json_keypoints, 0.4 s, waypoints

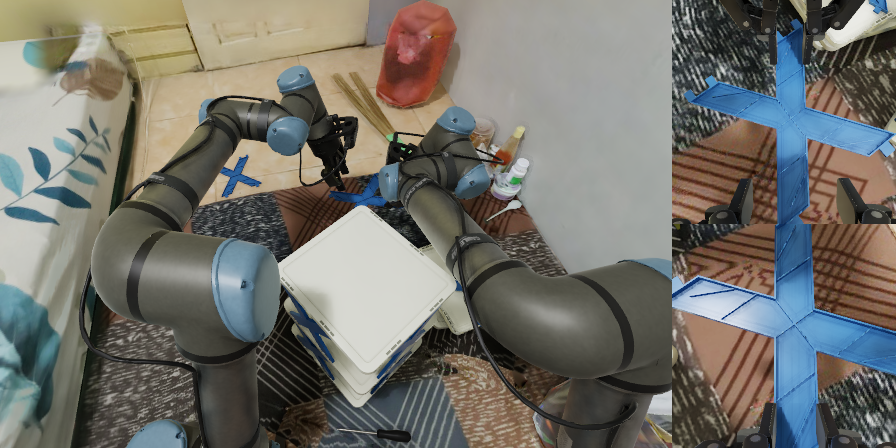R 680 -59 173, 0 38 -93, 100 -1 0, 29. L 680 77 233, -1 -37 -93, -100 0 1, 59. Camera 28 -15 943, 57 10 -81, 17 -99 0
{"right": {"points": [679.9, -104.1, 284.3, 655.6, -58.5, 173.3, 705.0, -58.8, 173.3]}, "left": {"points": [681.0, 121.3, 344.8, 640.8, 77.0, 233.5, 719.7, 77.1, 233.0]}}

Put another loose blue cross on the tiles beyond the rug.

{"right": {"points": [679.9, -103.9, 284.4, 670.1, -58.4, 173.3, 690.2, -58.5, 173.3]}, "left": {"points": [680.5, 123.8, 275.2, 640.0, 79.6, 163.9, 719.2, 79.6, 163.3]}}
